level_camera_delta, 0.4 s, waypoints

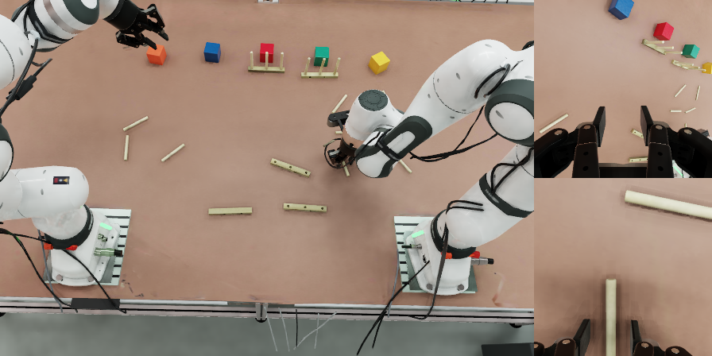R 271 1153 566, 0 100 0, 97 0 23, 40. L -281 838 777, 47 87 16, 82 -50 27, 40. Camera 1169, 1 91 40, 100 -2 0

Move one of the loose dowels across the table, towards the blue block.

R500500500500500500460 L500500500500500500501
